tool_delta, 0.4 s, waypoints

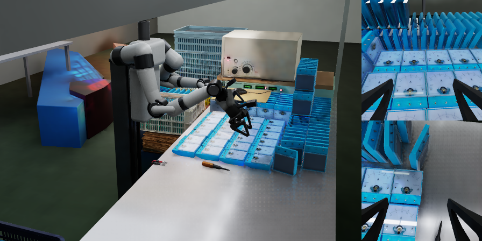R 298 654 1667, 63 76 -18, -28 0 -96, 89. L 323 670 2110, 86 36 -35, -38 0 -93, 89. Base. Camera 835, 0 34 94, 100 0 0

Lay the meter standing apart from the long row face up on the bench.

R500500500500500500499 L500500500500500500500 B518508498
